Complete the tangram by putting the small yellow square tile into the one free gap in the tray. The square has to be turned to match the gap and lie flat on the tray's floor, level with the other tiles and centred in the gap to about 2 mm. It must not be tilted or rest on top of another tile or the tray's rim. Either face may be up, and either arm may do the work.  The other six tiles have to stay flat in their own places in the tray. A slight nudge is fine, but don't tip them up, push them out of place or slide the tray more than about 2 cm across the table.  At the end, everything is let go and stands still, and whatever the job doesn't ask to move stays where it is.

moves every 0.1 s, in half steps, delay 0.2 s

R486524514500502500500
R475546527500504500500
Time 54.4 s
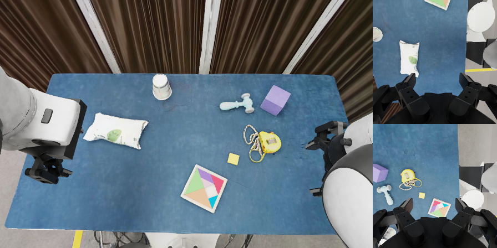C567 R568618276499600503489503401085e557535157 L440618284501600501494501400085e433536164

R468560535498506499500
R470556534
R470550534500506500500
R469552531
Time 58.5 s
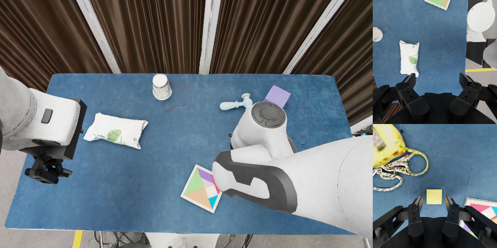C567 R543688300500600500471500404047e557537230 L440618284501600501494501400085e433536164

R499512502
R499506502
hold
hold
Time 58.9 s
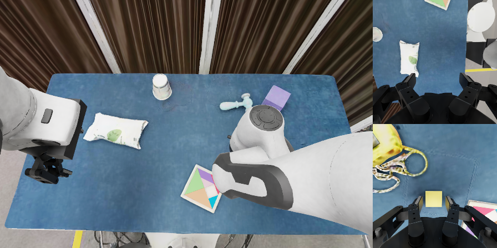C567 R543690300500600500471500404047e557538232 L440618284501600501494501400085e433536164

hold
hold
R501500498500500500460
R500500500500500500460
R500498500500500500460
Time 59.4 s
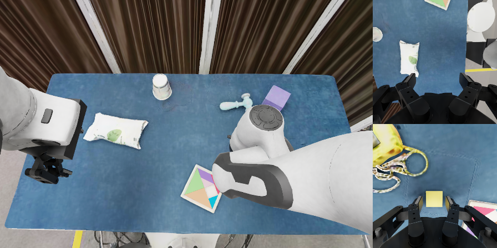C567 R543690301500600500471500404043e557538232 L440618284501600501494501400085e433536164

R500498500500500500465
R490472486500486500470
R481448471500472500470
R468444449500468500470
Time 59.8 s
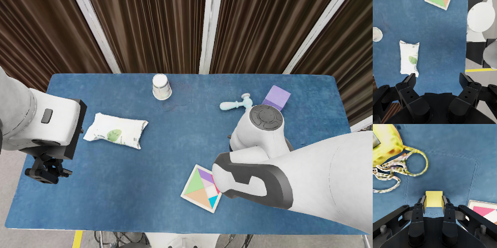C567 R542690300500600500475500403030e557537229 L440618284501600501494501400085e433536164

R462464441498470499490
R473490458497480501490
R472494462499480502490
R468492454501474503490
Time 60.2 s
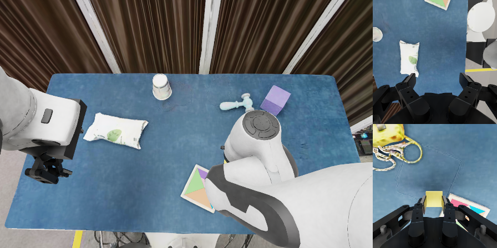C567 R535682290501600500495500400030e555532218 L440618284501600501494501400085e433536164

R471496453500480500490
R471500457500482500490
R478504468500480500490
R472506460500480500490
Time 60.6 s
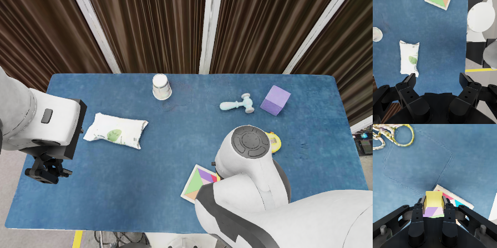C567 R530681283500600500511500401030e553531213 L440618284501600501494501400085e433536164

R483502472502488501490
R491506484500492500490
R493512489499490502490
R489516485499490502490
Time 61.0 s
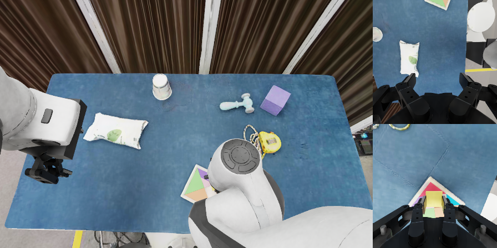C567 R526682277501600500522500402030e552530212 L440618284501600501494501400085e433536164

R490512486502492501490
R493508489500492500490
R493508489500494500490
R493510491500494500490
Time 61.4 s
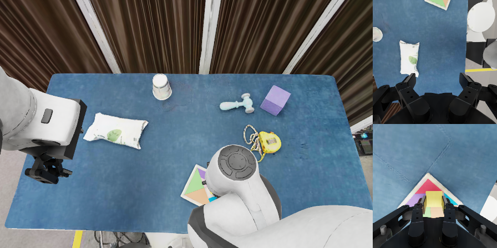C567 R524685274500600500528500404030e552531214 L440618284501600501494501400085e433536164

R493510491500492500490
R496508492
hold
hold
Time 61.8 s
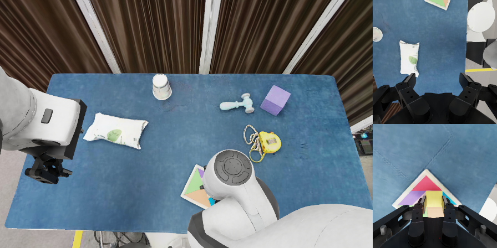C567 R523686272500600500532500405030e551531215 L440618284501600501494501400085e433536164

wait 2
R500502500
R500506500
R500508500
R502508501
R501504503
